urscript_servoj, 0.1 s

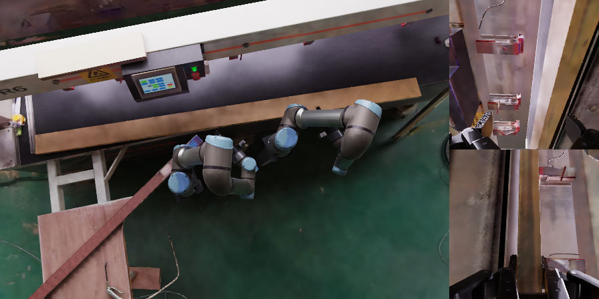R joints -45 -55 130 -76 -54 -89, 111 -611 13, 99 14 -1, 1 1 100, 29. L joints -28 -61 127 -67 -48 -270, 201 22 59, 94 35 -2, -1 -3 -100, 88. Camera -140 110 1701, 14 -6 -99, -38 -92 0
servoj([-0.7925, -0.9681, 2.2660, -1.3277, -0.9365, -1.5536]) # right
rq_move(171) # right
servoj([-0.4839, -1.0723, 2.2242, -1.1757, -0.8452, -4.7128]) # left
rq_move(0) # left

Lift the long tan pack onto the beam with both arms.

servoj([-0.7906, -0.9992, 2.2683, -1.2943, -0.9339, -1.5551]) # right
rq_move(255) # right
servoj([-0.4823, -1.0679, 2.2279, -1.1838, -0.8436, -4.7128]) # left
rq_move(18) # left
